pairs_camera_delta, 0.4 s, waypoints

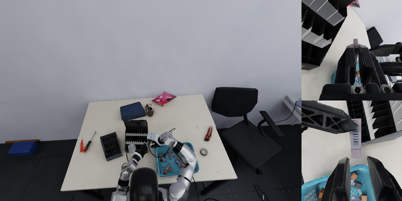R 10 305 958, -53 49 69, 21 -72 67, 27. L -43 307 962, 43 -50 75, 57 -50 -66, 5. Camera 1077, -3 -66 -75

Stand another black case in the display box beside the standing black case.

R: position x=+97 y=+41 z=-2 rotation rx=-5.1 ry=+20.0 rz=+4.6 grip=+1 | L: position x=-82 y=+7 z=-4 rotation rx=+0.8 ry=-21.7 rz=+7.8 grip=-5
